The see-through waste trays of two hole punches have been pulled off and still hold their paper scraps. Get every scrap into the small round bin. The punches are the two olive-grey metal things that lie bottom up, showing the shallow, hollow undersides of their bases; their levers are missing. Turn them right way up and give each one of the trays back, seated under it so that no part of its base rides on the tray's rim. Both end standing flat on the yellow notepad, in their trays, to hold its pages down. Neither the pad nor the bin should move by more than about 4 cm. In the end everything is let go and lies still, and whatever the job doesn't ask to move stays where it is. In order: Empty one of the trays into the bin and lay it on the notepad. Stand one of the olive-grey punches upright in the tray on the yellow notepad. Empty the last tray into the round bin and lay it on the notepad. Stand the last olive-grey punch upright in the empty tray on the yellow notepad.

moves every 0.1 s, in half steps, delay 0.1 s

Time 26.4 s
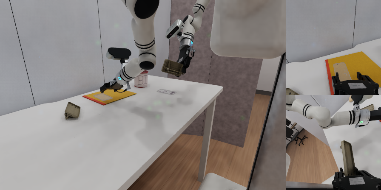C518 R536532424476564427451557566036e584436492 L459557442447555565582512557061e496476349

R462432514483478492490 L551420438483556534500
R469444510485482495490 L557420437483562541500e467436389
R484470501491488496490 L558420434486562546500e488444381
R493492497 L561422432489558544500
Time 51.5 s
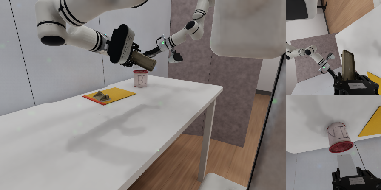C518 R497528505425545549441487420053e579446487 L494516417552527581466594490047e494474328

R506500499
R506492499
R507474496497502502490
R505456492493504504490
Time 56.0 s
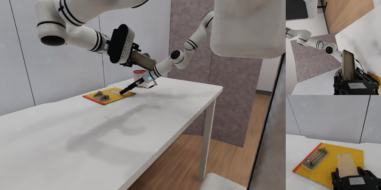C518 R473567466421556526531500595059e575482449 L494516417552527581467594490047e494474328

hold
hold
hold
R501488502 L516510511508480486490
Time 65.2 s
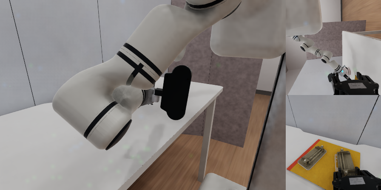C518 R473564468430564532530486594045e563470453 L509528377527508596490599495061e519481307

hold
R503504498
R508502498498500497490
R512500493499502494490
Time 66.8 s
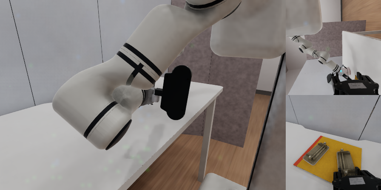C518 R475564464435570529530489595045e561466457 L509528377527508596490599495061e519481307

R501504497489500502490
R500502496488500503490
R501502497490500504490
R502506499
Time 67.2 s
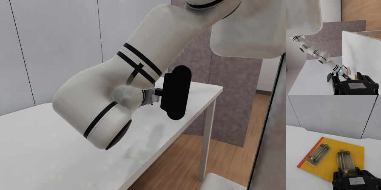C518 R475564463433570523530497595045e563466459 L509528377527508596490599495061e519481307

R501510497497500499490
R499506498
R501504497
R503502498
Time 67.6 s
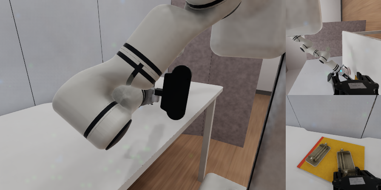C518 R475565463433570522530499595045e564467460 L509528377527508596490599495061e519481307

R503502498
R503502498
R502502499
R501502497
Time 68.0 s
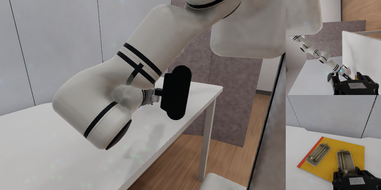C518 R475565463433571522530499595045e564467460 L509528377527508596490599495061e519481307

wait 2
R502502499498500501517
R502502499498500501517
R502502499500500500514
hold
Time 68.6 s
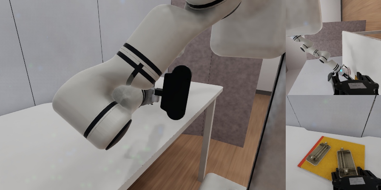C518 R476566463433571521530500595059e564467460 L509528377527508596490599495061e519481307

hold
R498498501
R498498501
R510474496
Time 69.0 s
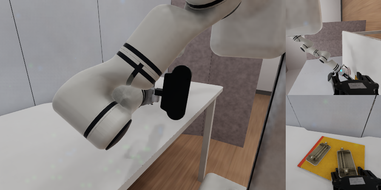C518 R475566463433571522530500595060e564467461 L509528377527508596490599495061e519481307

R522452494
R526436496
R528428504
R532422499
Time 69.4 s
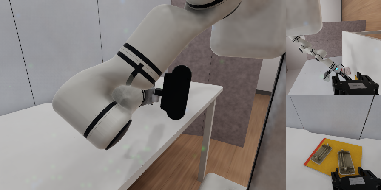C518 R479558460433571521530500595060e564461467 L509528377527508596490599495061e519481307

R534420498
R518450503
R504482507
R500498504
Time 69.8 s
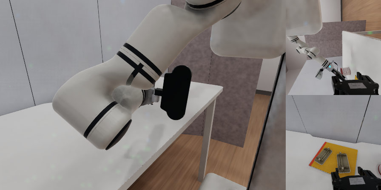C518 R485545459432570522530500595060e565452474 L509528377527508596490599495061e519481307

hold
hold
hold
hold
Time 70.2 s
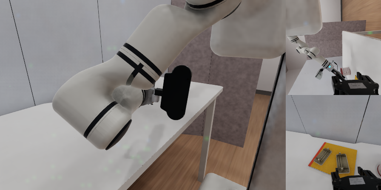C518 R485545460432570522530499595060e565451474 L509528377527508596490599495061e519481307

hold
hold
hold
hold
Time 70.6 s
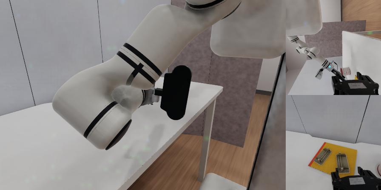C518 R485545460432570522530499595060e565451474 L509528377527508596490599495061e519481307

hold
hold
hold
hold
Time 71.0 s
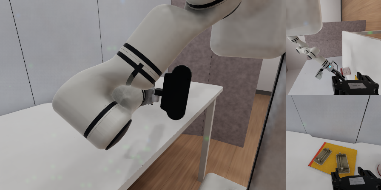C518 R485545460432570522530499595060e565451474 L509528377527508596490599495061e519481307

done
